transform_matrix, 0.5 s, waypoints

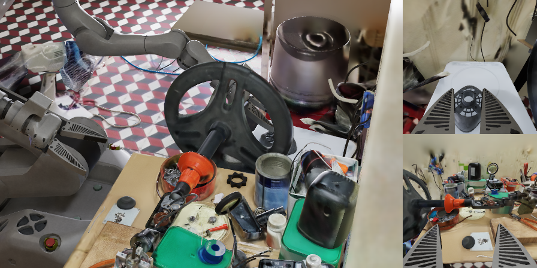R 331 -249 159, 92 2 -40, 0 -100 -4, 119. L 705 266 -9, 83 -5 -55, -7 -100 -1, 61. Camera 994 -1445 1230, -24 76 -60, 95 30 0
right matrix: 0.399 0.005 0.917 0.331 -0.034 -0.999 0.020 -0.249 0.916 -0.040 -0.398 0.159; gripper: 0.119
left matrix: 0.551 -0.068 0.832 0.705 -0.045 -0.998 -0.051 0.266 0.833 -0.009 -0.553 -0.009; gripper: 0.061

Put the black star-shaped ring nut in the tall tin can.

left matrix: 0.531 -0.065 0.845 0.637 -0.033 -0.998 -0.056 0.269 0.846 0.002 -0.532 0.044; gripper: 0.075
